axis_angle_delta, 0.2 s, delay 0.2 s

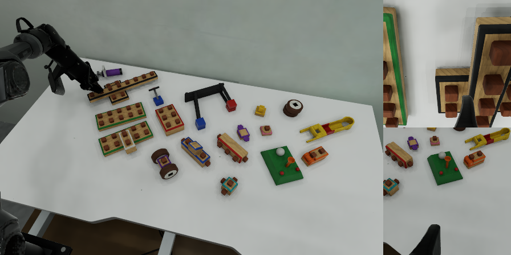R 83 -282 305, 78 5 -63, 13 -99 8, 100. L 521 414 68, 23 -26 -94, 76 65 1, 48. Camera 21 -22 643, 56 12 -82, 21 -98 0

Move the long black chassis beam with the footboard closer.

left position: 0.0 -0.9 -2.2; rotation: -0.05 0.77 -0.64 0.8; gripper: 4.7
